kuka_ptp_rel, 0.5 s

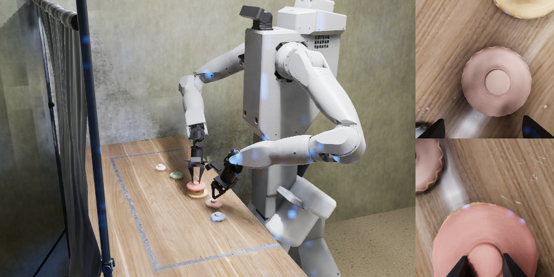R joints -54 -40 97 109 -64 -47 -13, 412 33 69, 17 39 -90, 93 -37 1, 26. L joints 10 65 -53 -121 41 46 5, 365 190 72, 25 -36 -90, -82 -57 0, 58. Camera 951 1708 915, -31 -89 -34, -94 33 0

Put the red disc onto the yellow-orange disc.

R: PTP_REL {A1 0.31, A2 0.19, A3 0.29, A4 -0.56, A5 0.50, A6 0.53, A7 0.20}
R: GRIP(0.0)
L: GRIP(59.6)
